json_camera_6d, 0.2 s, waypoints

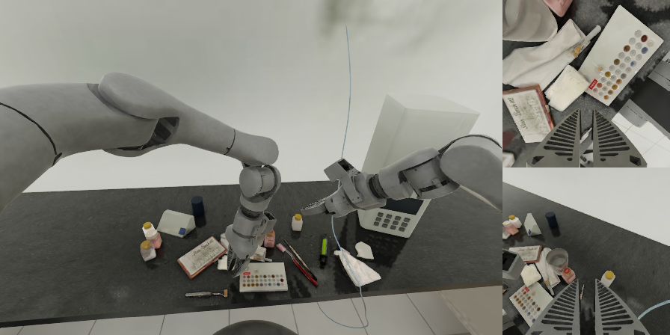R 185 137 659, -43 38 82, 77 -31 55, 25. L -56 321 632, -24 87 43, 56 49 -67, 20. Base. Camera 650, 1 -86 -50
{"right": {"position": [0.185, 0.137, 0.659], "rotation": [-0.467, -0.869, 0.163, 0.773, -0.311, 0.553], "gripper": 0.025}, "left": {"position": [-0.056, 0.321, 0.632], "rotation": [0.796, -0.079, 0.599, 0.555, 0.488, -0.673], "gripper": 0.020}, "base": [0.000, 0.000, 0.000]}

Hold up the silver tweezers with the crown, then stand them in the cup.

{"right": {"position": [0.185, 0.137, 0.658], "rotation": [-0.467, -0.869, 0.166, 0.771, -0.308, 0.558], "gripper": 0.025}, "left": {"position": [-0.103, 0.334, 0.612], "rotation": [0.887, 0.201, 0.415, 0.256, 0.534, -0.806], "gripper": 0.021}, "base": [-0.001, 0.000, 0.000]}
